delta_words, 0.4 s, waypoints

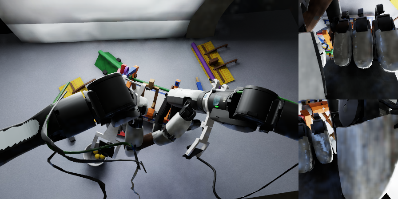R 18 577 156, -81 37 -46, 11 -68 -73, 20, tips 23 96 79, 27 53 85, 23 74 8, 40 72 -2, 58 70 -13. L -41 593 132, 41 70 -59, -8 67 74, 26, tips 34 -97 69, 36 -49 77, 15 -76 6, 30 -74 -6, 46 -72 -18. Camera 744, 0 92 40, 100 0 0

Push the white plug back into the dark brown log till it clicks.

R right 5 up 2 away 3 cw 1 close 20t500500500 L left 1 down 1 tipaway 0 close 26t500500500i500500500m500500500
